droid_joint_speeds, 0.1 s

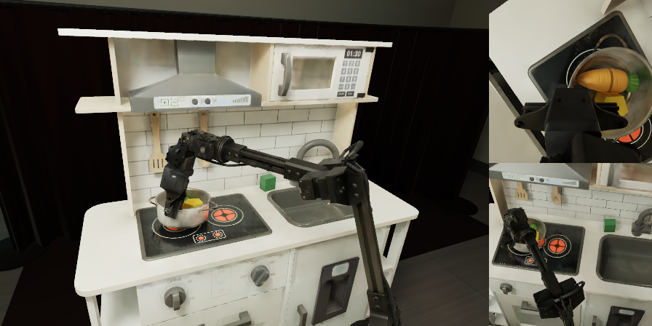R joints 34 21 -20 7 76 -24, 335 247 68, 13 24 -96, 84 -55 -3, 7. Camera -206 335 403, 84 -38 -39, -39 -92 4

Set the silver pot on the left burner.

[0.02, -0.02, 0.16, -0.03, -0.24, 0.01, 1.00]
